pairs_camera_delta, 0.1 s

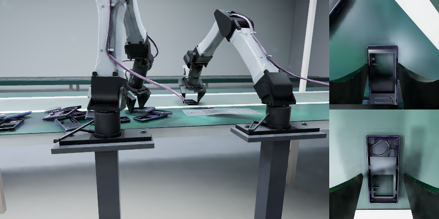R 135 -50 1137, -9 66 75, 99 -4 16, 75. L -120 -6 888, -33 77 54, 62 -25 74, 54. Camera 192, 0 -98 -20

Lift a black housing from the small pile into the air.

R: position x=+0 y=-7 z=-1 rotation rx=+0.3 ry=+0.1 rz=+0.0 grip=+1 | L: position x=+1 y=-16 z=+4 rotation rx=+1.7 ry=+0.1 rz=-0.6 grip=-41
